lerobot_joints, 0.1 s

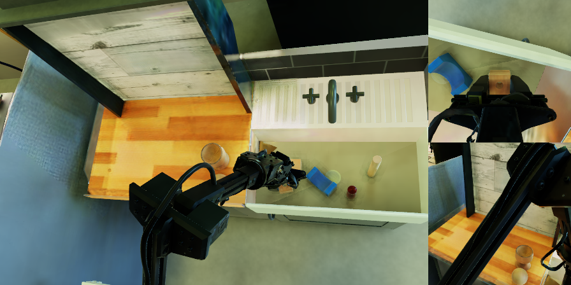R joints -23 45 17 2 27 -41, 301 -133 40, 1 -2 -100, -28 96 -2, 28. Camera 162 -243 792, 27 34 -90, 14 -94 -31
{"j1.pos": -22.8, "j2.pos": 44.8, "j3.pos": 16.7, "j4.pos": 2.4, "j5.pos": 26.8, "j6.pos": -41.4, "grip.pos": 54}

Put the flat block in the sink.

{"j1.pos": -22.8, "j2.pos": 48.3, "j3.pos": 15.7, "j4.pos": 2.8, "j5.pos": 24.7, "j6.pos": -41.1, "grip.pos": 0}
